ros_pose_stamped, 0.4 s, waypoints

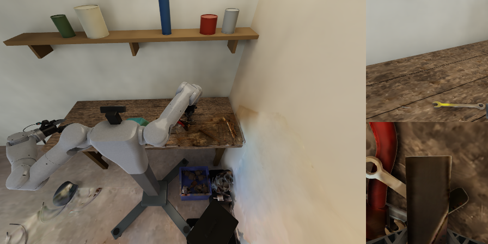R 426 -378 56, -16 20 -97, 60 -76 -26, 24. L 248 505 215, 84 -47 -26, -48 -88 3, 83. Camera -399 -332 942, 65 0 -76, -1 -100 -2
right_pose: {position: {x: 0.4260, y: -0.3778, z: 0.0563}, orientation: {x: -0.936, y: -0.326, z: 0.045, w: 0.122}}
right_gripper: {position: 0.0239}
left_pose: {position: {x: 0.2480, y: 0.5050, z: 0.2155}, orientation: {x: 0.770, y: -0.188, z: 0.588, w: 0.163}}
left_gripper: {position: 0.0826}

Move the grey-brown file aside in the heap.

right_pose: {position: {x: 0.4423, y: -0.3994, z: 0.0510}, orientation: {x: -0.941, y: -0.325, z: 0.035, w: 0.090}}
right_gripper: {position: 0.0000}
